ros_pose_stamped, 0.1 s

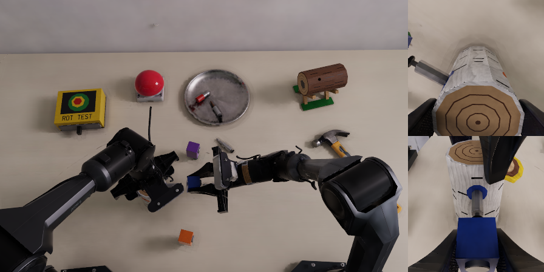R 240 28 89, -6 91 -40, 100 6 0, 28. L 233 131 115, 1 0 -100, -55 83 0, 70. Camera 1 1 876, 43 0 -90, -2 -100 0
right_pose: {position: {x: 0.2399, y: 0.0276, z: 0.0886}, orientation: {x: -0.574, y: -0.610, z: -0.375, w: 0.397}}
right_gripper: {position: 0.0278}
left_pose: {position: {x: 0.2331, y: 0.1308, z: 0.1146}, orientation: {x: -0.288, y: 0.958, z: 0.000, w: 0.006}}
left_gripper: {position: 0.0699}

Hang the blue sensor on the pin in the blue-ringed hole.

right_pose: {position: {x: 0.2400, y: 0.0339, z: 0.0881}, orientation: {x: -0.575, y: -0.609, z: -0.374, w: 0.398}}
right_gripper: {position: 0.0167}
left_pose: {position: {x: 0.2333, y: 0.1269, z: 0.1146}, orientation: {x: -0.285, y: 0.958, z: -0.003, w: 0.005}}
left_gripper: {position: 0.0495}
